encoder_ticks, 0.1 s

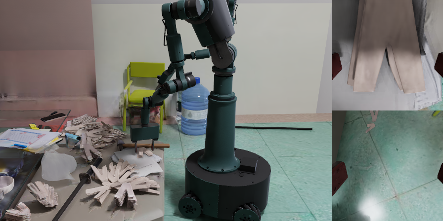R joints 119 -89 73 75 -9 -51 -157, 576 -406 195, 52 -1 -85, -2 -100 0, 86. L joints -103 -93 134 -65 12 56 2, 422 245 40, 6 -3 -100, -78 -62 -3, 85. Base. Head 32 64. Camera -314 1949 942, 32 -88 -34, -94 -34 0
3401,1034,2879,2897,1942,1472,257,86,880,993,3571,1311,2189,2689,2069,85,0,0,2048,2407,2778

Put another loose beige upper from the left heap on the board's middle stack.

3401,1034,2879,2897,1942,1472,257,86,883,998,3571,1284,2186,2705,2071,86,0,0,2048,2405,2777
